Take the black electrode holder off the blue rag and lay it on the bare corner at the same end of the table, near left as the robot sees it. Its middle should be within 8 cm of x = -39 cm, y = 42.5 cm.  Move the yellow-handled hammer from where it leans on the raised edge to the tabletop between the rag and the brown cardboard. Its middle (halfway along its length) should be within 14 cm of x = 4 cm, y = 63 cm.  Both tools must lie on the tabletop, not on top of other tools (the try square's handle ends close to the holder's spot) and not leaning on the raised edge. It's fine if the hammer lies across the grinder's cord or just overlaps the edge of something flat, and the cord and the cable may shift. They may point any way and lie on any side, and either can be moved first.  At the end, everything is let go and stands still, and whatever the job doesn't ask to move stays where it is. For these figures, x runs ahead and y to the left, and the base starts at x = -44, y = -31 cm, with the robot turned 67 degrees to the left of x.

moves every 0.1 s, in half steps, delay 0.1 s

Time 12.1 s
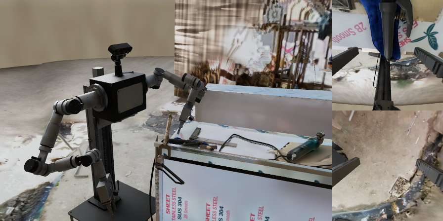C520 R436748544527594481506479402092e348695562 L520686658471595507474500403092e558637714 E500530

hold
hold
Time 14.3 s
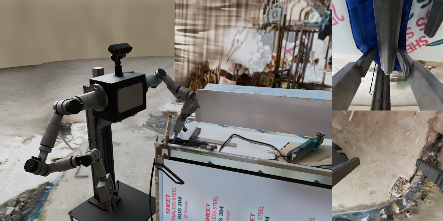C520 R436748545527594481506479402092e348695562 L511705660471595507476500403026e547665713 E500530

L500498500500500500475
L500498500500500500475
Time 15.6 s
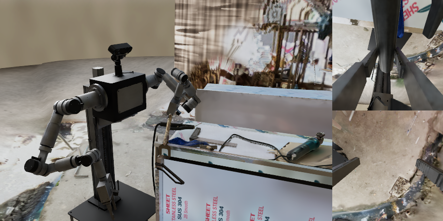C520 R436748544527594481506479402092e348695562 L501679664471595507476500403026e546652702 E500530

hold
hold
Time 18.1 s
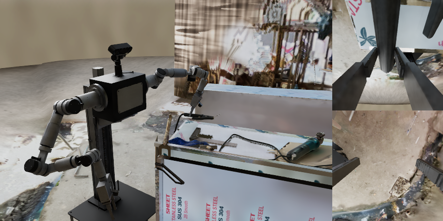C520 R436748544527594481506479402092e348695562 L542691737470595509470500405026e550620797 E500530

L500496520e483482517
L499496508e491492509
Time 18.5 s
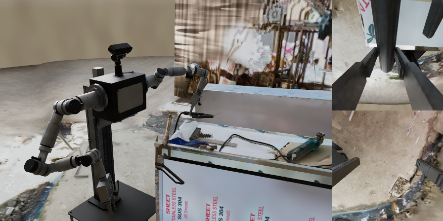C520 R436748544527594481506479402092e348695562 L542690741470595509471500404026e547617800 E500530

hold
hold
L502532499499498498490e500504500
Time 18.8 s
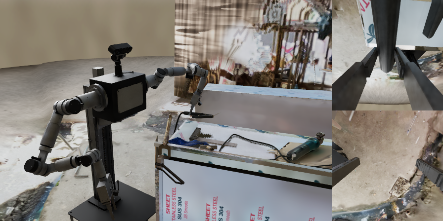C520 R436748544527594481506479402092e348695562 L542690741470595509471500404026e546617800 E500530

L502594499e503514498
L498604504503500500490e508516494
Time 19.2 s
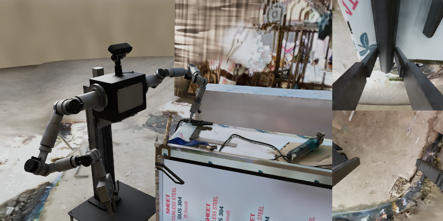C520 R436748544527594481506479402092e348695562 L542706742470595509471501404026e547619800 E500530

hold
hold
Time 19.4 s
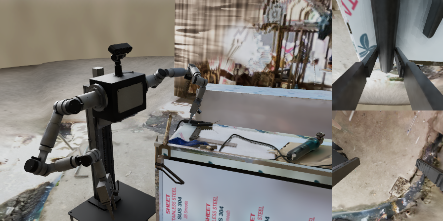C520 R436748544527594481506479402092e348695562 L542706741470595509471500404026e547619800 E500530

hold
L501504502499502498490
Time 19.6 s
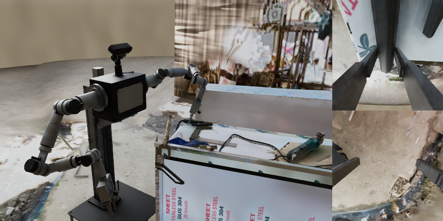C520 R436748544527594481506479402092e348695562 L542706741470595509471500404026e547619800 E500530

L500506500
L500502500498500501531
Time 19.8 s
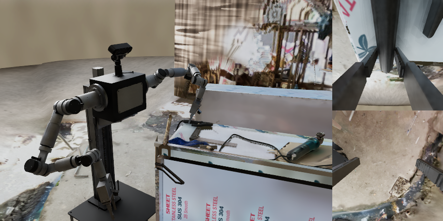C520 R436748544527594481506479402092e348695562 L542706741471595509470500404026e547619800 E500530

L500498500498500501531
L503488500500500500525e500514503
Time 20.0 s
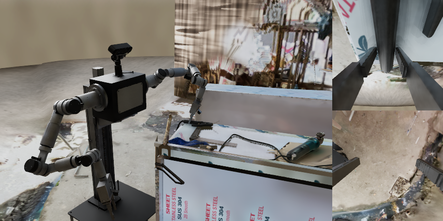C520 R436748544527594481506479402092e348695562 L542706741471595508470499405037e547619800 E500530

L507478500500500500512e500516500
L512448499501500502537
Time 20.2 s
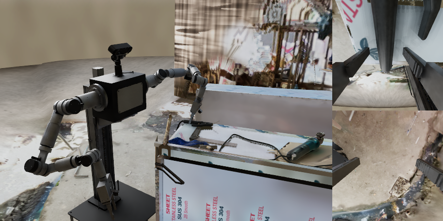C520 R436748544527594481506479402092e348695562 L543705740471596508470499405056e547620800 E500530

L526414491501500502536
L529404489500500500526
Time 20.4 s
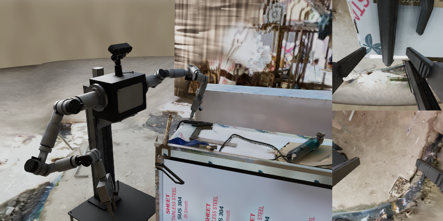C520 R436748545527594481506479402092e348695562 L545695741471595509470500405079e548621799 E500530

L529402489499500498513
L532404489
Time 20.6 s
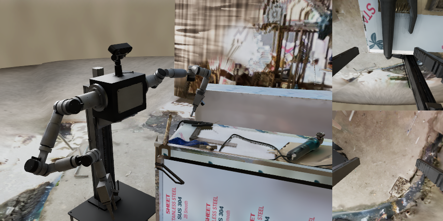C520 R436748545527594481506479402092e348695562 L549685740471595509470500404092e550621797 E500530

L531402488
L517442493
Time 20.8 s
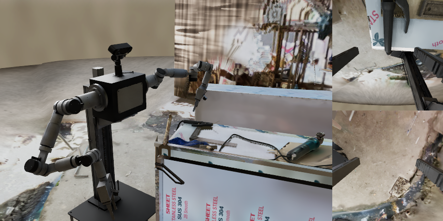C520 R436748545527594481506479402092e348695562 L551677739471595509471500404092e551621794 E500530

L505484496
hold
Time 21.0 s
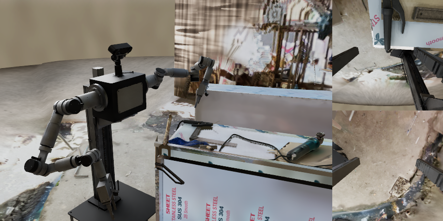C520 R436748544527594481506479402092e348695562 L553672738472596508471499404092e553621792 E500530

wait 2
L501504494498502501500e502500499
L507512475492506499500e504504495
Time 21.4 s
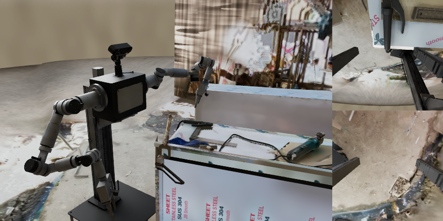C520 R436748544527594481506479402092e348695562 L553673738471595508470499405092e553621792 E500530

L515522452484512495500e507508490
L521532430477520492500e511512485
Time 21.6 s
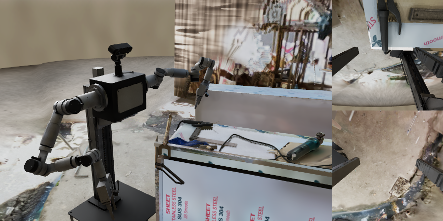C520 R436748544527594481506479402092e348695562 L554675733473596503466494406092e554622791 E500530

L526538410471526491500e512516479
L530542392466532487500e514520475
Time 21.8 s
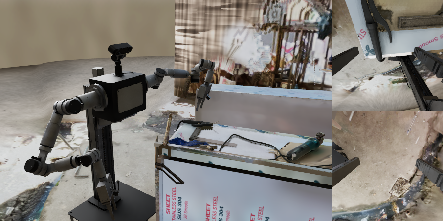C520 R436748544527594481506479402092e348695562 L557679723476597496456485411092e555624789 E500530

L531540379461538484500e514524475
L530538367458542479500e514526472
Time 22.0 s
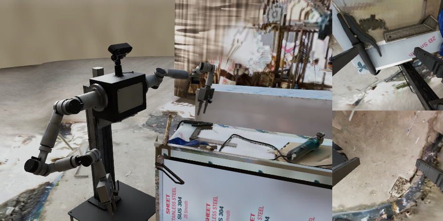C520 R436748544527594481506479402092e348695562 L560682713480597487446478419092e556626787 E500530

L528532361457544475500e513528471
L523522358456546473500e512528469
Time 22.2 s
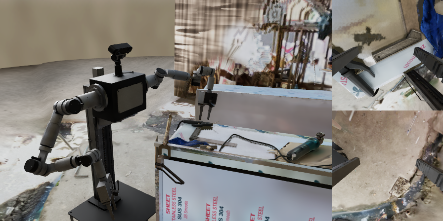C520 R436748544527594481506479402092e348695562 L564687695486595471428470437092e558629783 E500530

L517512359456546470500e512530469
L509504365457546467500e510530470
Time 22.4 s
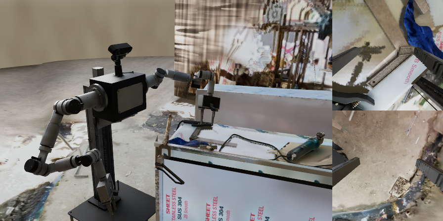C520 R436748544527594481506479402092e348695562 L566688679491590457415471457092e559632779 E500530

L499496370458544466500e509530471
L490486381461540467500e507528473
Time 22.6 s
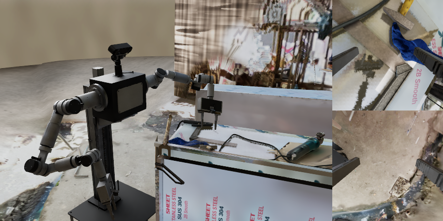C520 R436748544527594481506479402092e348695562 L566688665494583445406477476092e560636776 E500530

L484480396463538470500e505526476
L483478411467532472500e502524479
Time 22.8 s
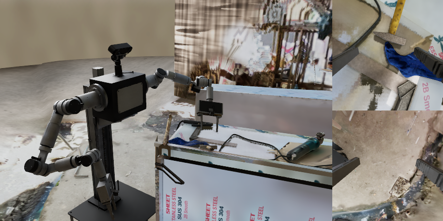C520 R436748544527594481506479402092e348695562 L564685653494575434401487494092e561638774 E500530

L482478431474524477500e503518483
L486484453483518483500e501512487
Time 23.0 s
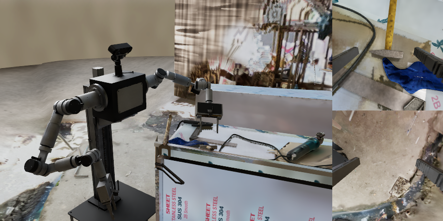C520 R436748544527594481506479402092e348695562 L563684647494570429400494502092e561640772 E500530

L490490473490510490500e501508492
L496496491495504496500e499502498
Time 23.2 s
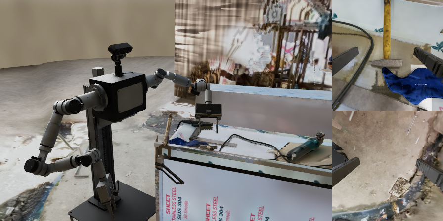C520 R436748544527594481506479402092e348695562 L562682642494566425400500508092e561641771 E500530

hold
hold
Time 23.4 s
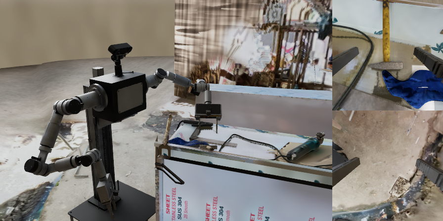C520 R436748544527594481506479402092e348695562 L561682642494565424400501509092e561642771 E500530

hold
hold
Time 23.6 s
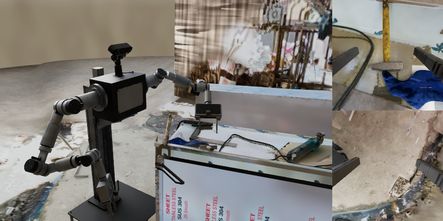C520 R436748544527594481506479402092e348695562 L561682642494565424400501509092e561642771 E500530

L501510492500500500460
L501518484500498500460
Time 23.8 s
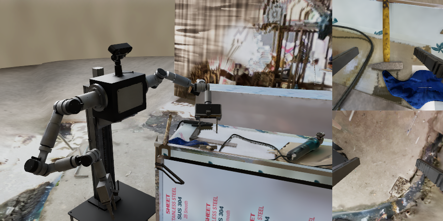C520 R436748544527594481506479402092e348695562 L561683641493565424400501509081e561642770 E500530

L500522483501498502471
L500522483503500500484e493550473
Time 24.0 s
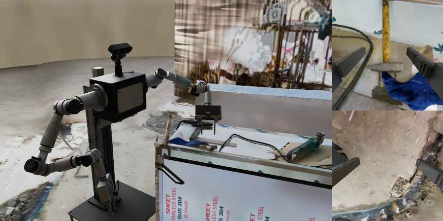C520 R436748545527594481506479402092e348695562 L561685640494565424400500509057e561645768 E500530

L499518486502500499494e490556475
L498520484
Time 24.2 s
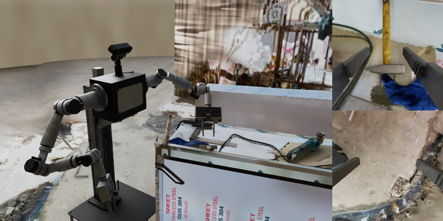C520 R436748545527594481506479402092e348695562 L561686638494565425400501509055e561648766 E500530

L500522483
L500520483
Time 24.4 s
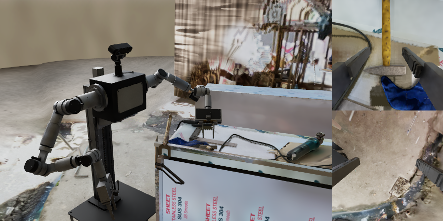C520 R436748544527594481506479402092e348695562 L561689636494566425400501508053e560652764 E500530

L500522483e492534479
L498520484e489536478
